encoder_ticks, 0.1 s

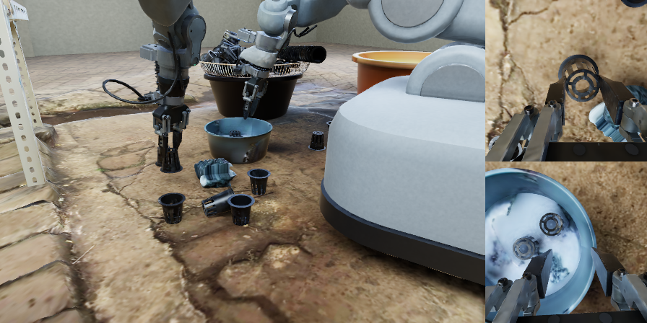R joints -32 54 -43 98 105 -27 64, 389 -109 111, 25 2 -97, 8 -100 0, 44. L joints 9 -43 69 -90 -119 24 -46, 412 223 90, 17 1 -99, -3 -100 -1, 35. Camera -176 809 402, 50 -78 -39, -84 -54 0
1688,2661,1556,3158,3239,1738,2774,44,2145,1561,2838,1027,696,2318,1524,35

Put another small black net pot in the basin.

1662,2547,1521,3266,3193,1693,2706,66,2107,1563,2832,928,673,2346,1453,24
